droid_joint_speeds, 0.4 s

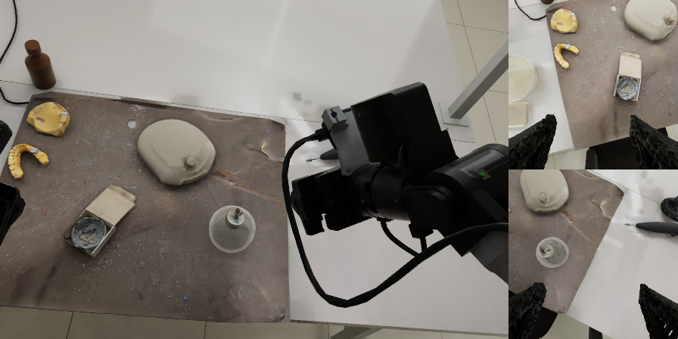R joints 25 66 58 -54 3 5, 256 -203 178, 45 15 -88, 32 -95 0, 94. L joints -20 63 51 -48 1 1, 257 212 162, 47 -20 -86, -37 -93 1, 72. Camera -6 6 699, 48 -19 -86, -9 -98 16

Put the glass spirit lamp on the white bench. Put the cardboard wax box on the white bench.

[0.32, 0.12, -0.23, 0.36, 0.10, 0.13, 0.00, -0.29, 0.12, -0.30, 0.48, -0.07, -0.09, 0.23]
